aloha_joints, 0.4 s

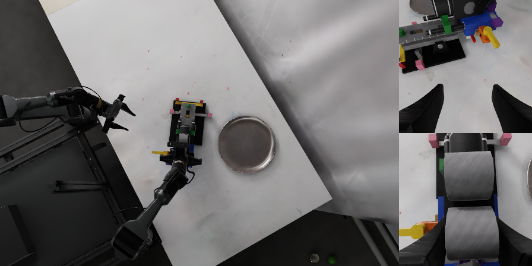R joints 27 95 -59 26 37 -46, 315 -72 134, 28 42 -86, 83 -56 0, 48. L joints -10 49 -19 -58 39 81, 182 141 165, 47 -61 -64, -79 -61 0, 59. Camera 310 -223 1442, 8 14 -99, 88 -48 0
[-0.169, 0.863, -0.335, -1.020, 0.680, 1.407, 0.60, 0.476, 1.655, -1.031, 0.451, 0.642, -0.807, 0.48]

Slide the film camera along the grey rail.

[-0.169, 0.863, -0.335, -1.020, 0.680, 1.407, 0.60, 0.445, 1.589, -1.006, 0.485, 0.631, -0.851, 0.34]
